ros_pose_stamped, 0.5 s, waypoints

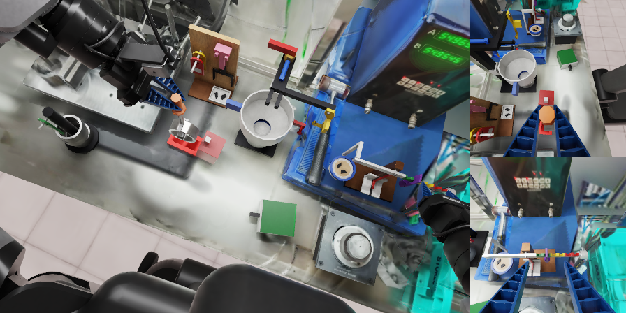R 386 -332 296, 70 0 -71, 1 -100 0, 49. L 376 203 320, -2 -72 -69, -100 1 2, 18. Camera 159 44 882, 26 3 -96, 33 -94 6
right_pose: {position: {x: 0.3862, y: -0.3323, z: 0.2963}, orientation: {x: -0.925, y: -0.003, z: -0.381, w: 0.000}}
right_gripper: {position: 0.0492}
left_pose: {position: {x: 0.3761, y: 0.2026, z: 0.3201}, orientation: {x: 0.651, y: -0.651, z: 0.268, w: 0.285}}
left_gripper: {position: 0.0179}

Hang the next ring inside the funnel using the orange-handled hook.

right_pose: {position: {x: 0.3862, y: -0.3324, z: 0.2963}, orientation: {x: -0.925, y: -0.003, z: -0.380, w: 0.000}}
right_gripper: {position: 0.0499}
left_pose: {position: {x: 0.3828, y: 0.1597, z: 0.3668}, orientation: {x: 0.656, y: -0.645, z: 0.279, w: 0.276}}
left_gripper: {position: 0.0000}
